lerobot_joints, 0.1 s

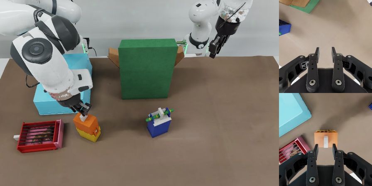R joints -34 56 84 -72 -49 82 -112, 642 -227 217, -13 6 -99, 46 89 -1, 39. L joints 29 -26 -37 -118 -16 96 134, 442 308 315, 0 -1 -100, -72 70 -1, 34. Camera 1052 -30 889, -59 4 -81, 4 100 2
{"right_j1.pos": -33.9, "right_j2.pos": 56.5, "right_j3.pos": 84.0, "right_j4.pos": -72.1, "right_j5.pos": -49.3, "right_j6.pos": 82.0, "right_j7.pos": -112.1, "right_grip.pos": 44, "left_j1.pos": 28.8, "left_j2.pos": -25.6, "left_j3.pos": -36.5, "left_j4.pos": -117.6, "left_j5.pos": -16.1, "left_j6.pos": 96.3, "left_j7.pos": 134.5, "left_grip.pos": 39}

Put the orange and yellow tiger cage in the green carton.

{"right_j1.pos": -33.9, "right_j2.pos": 56.5, "right_j3.pos": 84.0, "right_j4.pos": -72.1, "right_j5.pos": -49.3, "right_j6.pos": 82.0, "right_j7.pos": -112.1, "right_grip.pos": 43, "left_j1.pos": 30.3, "left_j2.pos": -24.0, "left_j3.pos": -37.6, "left_j4.pos": -115.8, "left_j5.pos": -14.9, "left_j6.pos": 96.2, "left_j7.pos": 131.4, "left_grip.pos": 39}
